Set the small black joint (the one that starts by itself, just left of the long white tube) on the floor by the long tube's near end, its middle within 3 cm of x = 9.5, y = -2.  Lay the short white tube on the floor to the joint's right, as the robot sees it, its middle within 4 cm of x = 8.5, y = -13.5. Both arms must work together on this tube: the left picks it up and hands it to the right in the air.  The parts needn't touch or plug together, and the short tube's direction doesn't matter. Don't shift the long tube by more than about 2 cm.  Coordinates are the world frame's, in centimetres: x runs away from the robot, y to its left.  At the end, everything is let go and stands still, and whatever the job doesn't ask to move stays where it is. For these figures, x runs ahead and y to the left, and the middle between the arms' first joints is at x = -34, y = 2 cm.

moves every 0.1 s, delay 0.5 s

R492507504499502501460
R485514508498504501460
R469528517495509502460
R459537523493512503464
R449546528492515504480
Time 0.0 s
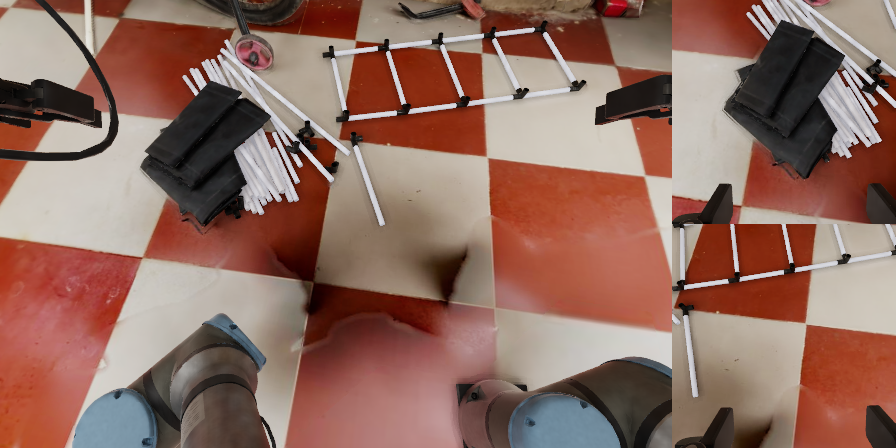C567 R590581322498587549600501501087 L412584323502588547600498499087

R448548529492515503489
R447548529492515503500
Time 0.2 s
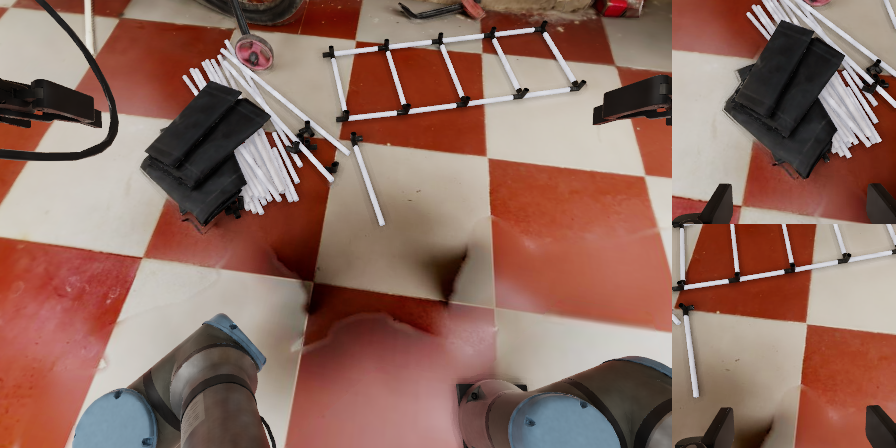C567 R588583323499588548600502499071 L412584323502588547600498499087

R447548529491515503500
R447548529491515504500
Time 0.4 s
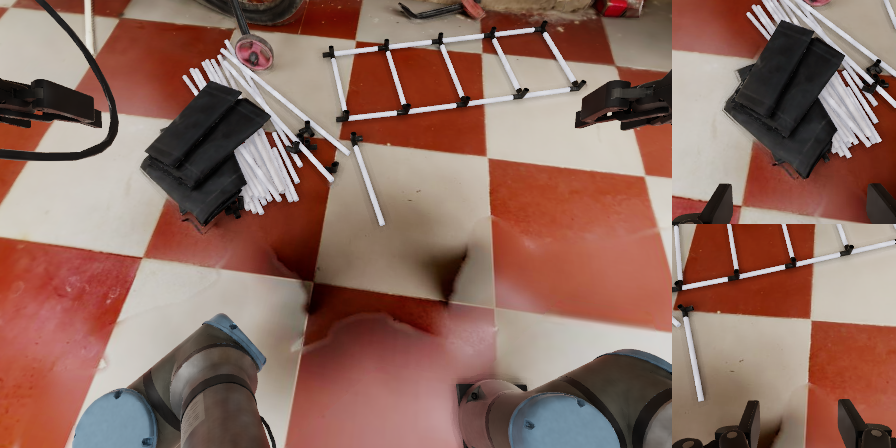C567 R581589326501590544600503492047 L412584323502588547600498499087

R446548529491515504500
R446547530492515504500
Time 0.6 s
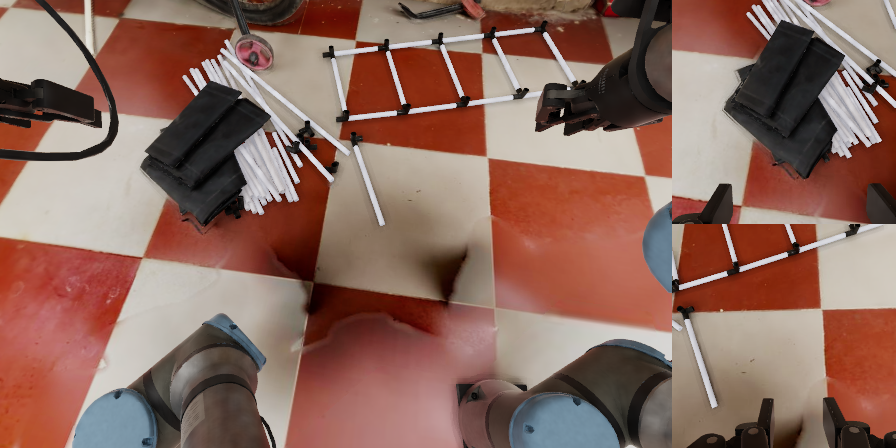C567 R572598332502592539598505482035 L412584323502588547600498499087

R446547529492516504500
R446547529492516504500
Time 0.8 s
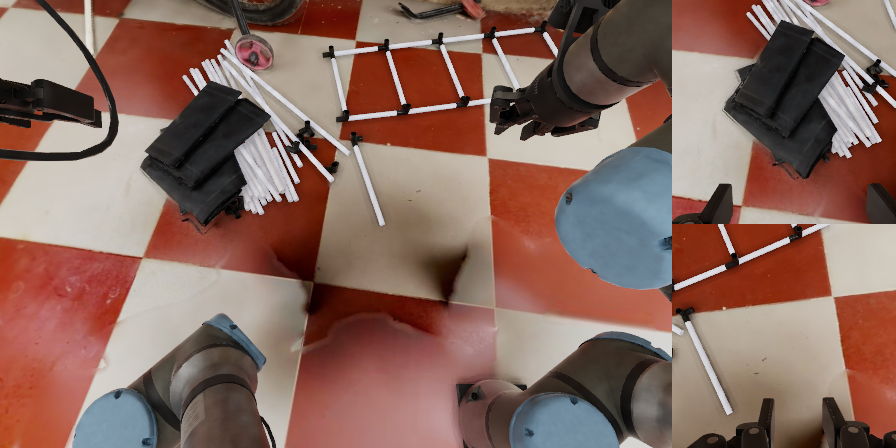C567 R562607337504594534596506472036 L412584323502588547600498499087

R445547529492516504500
R446547530492514504500
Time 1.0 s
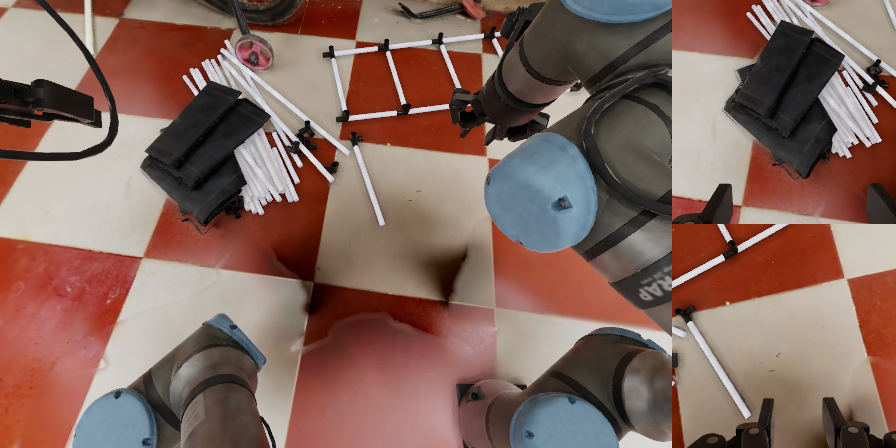C567 R552616342505596528593506463036 L412584323502588547600498499087

R446547530492513503500
R447549529493513503500
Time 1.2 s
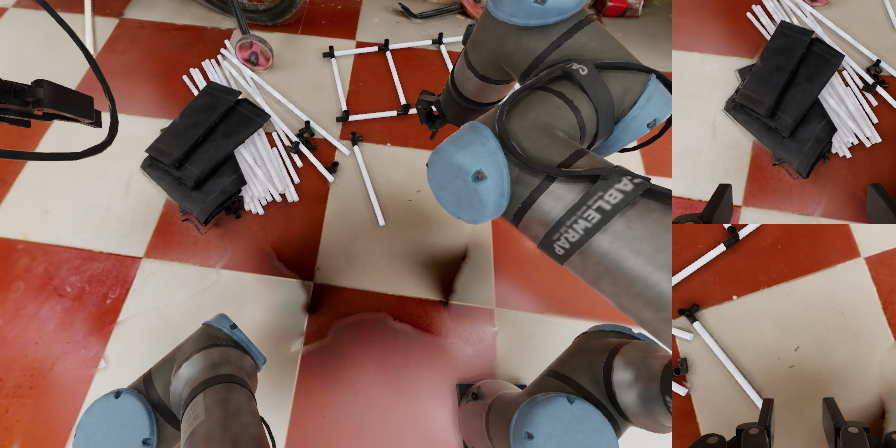C567 R542624347505597522588506454036 L412584323502588547600498499087

R447550528493513503500
R451553526493514504500
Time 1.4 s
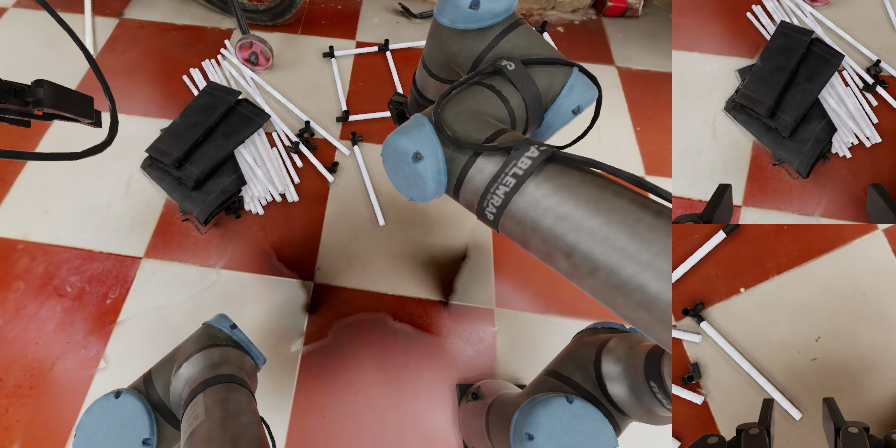C567 R532633352505598517583505445036 L412584323502588547600498499087

R453555526493513504500
R464549520495509502500
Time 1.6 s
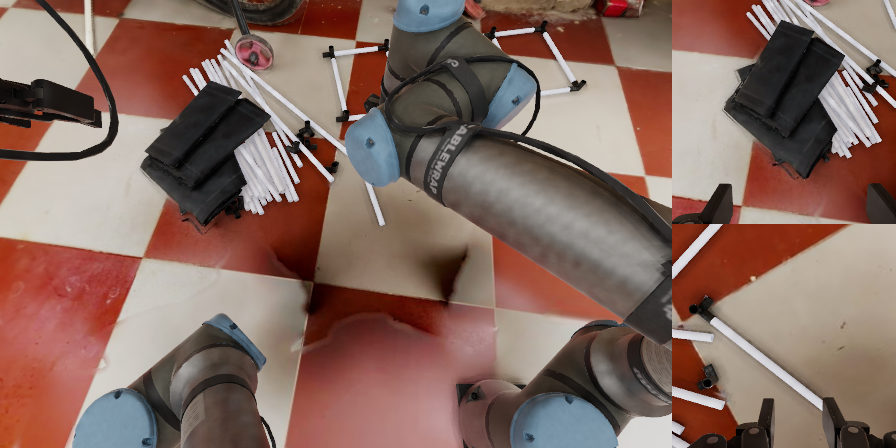C567 R523642358504599511578504438036 L412584323502588547600498499087

R472542516498503501500
R486523507
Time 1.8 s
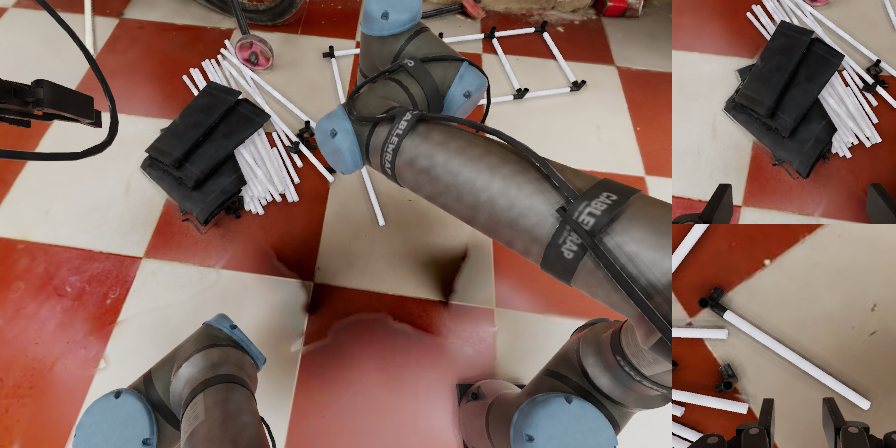C567 R513651363503600507572503431036 L412584323502588547600498499087

R494510503
hold
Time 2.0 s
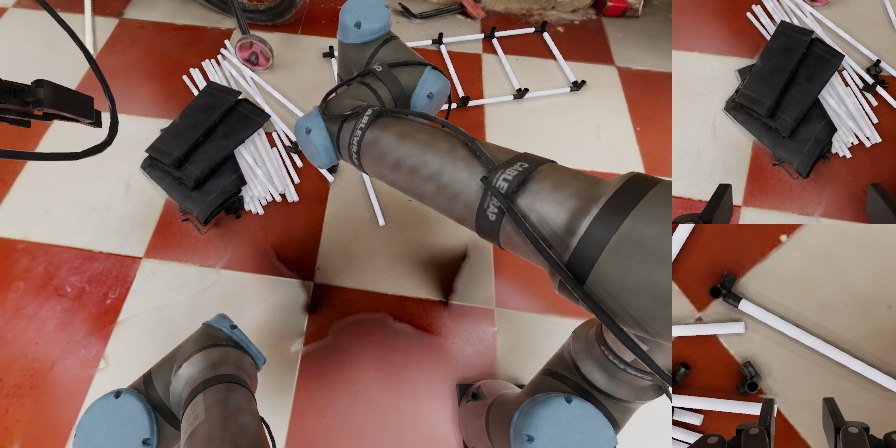C567 R505661367501600502566501425036 L412584323502588547600498499087

hold
hold
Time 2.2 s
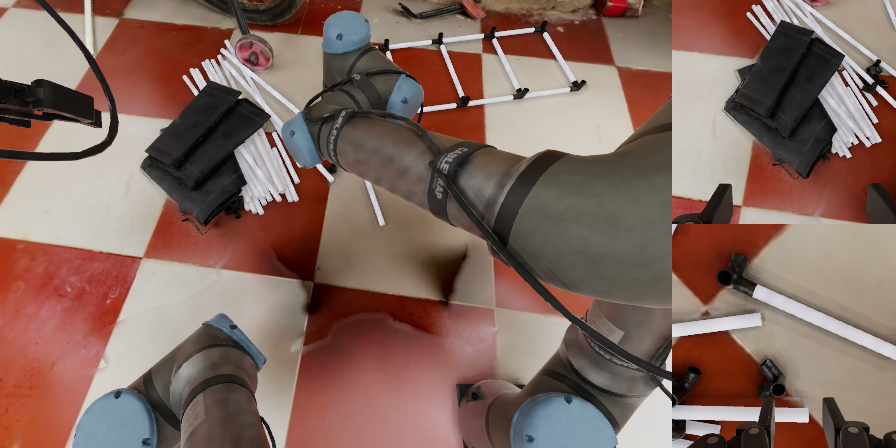C567 R499669370500600500564500423036 L412584323502588547600498499087

R500506501
R499513501
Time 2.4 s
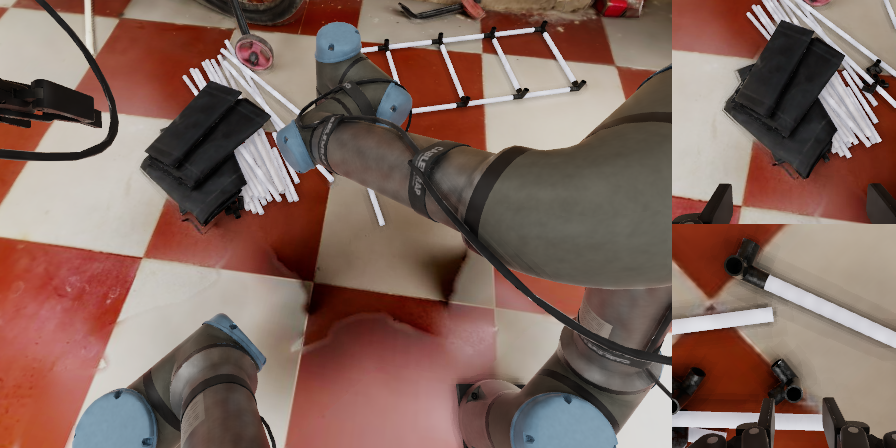C567 R498671371500600500564500423036 L412584323502588547600498499087

R499520501
R500522501
R500522501
R500521501
R501514500
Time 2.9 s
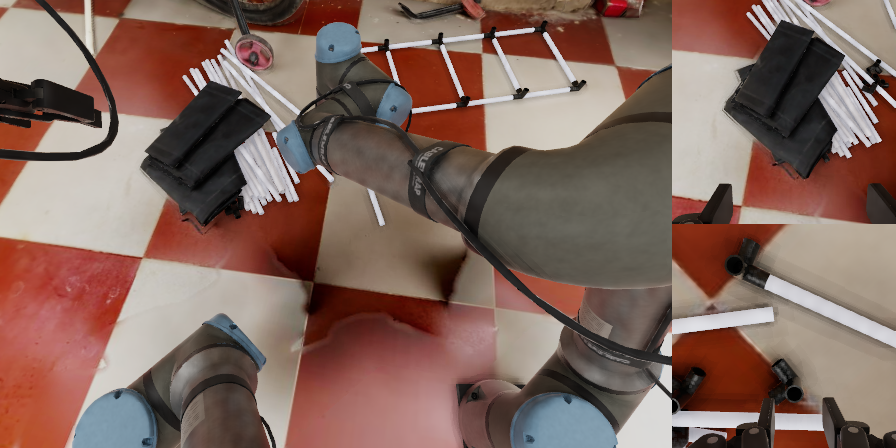C567 R497673371500600500564500423036 L412584323502588547600498499087

R501507500
hold
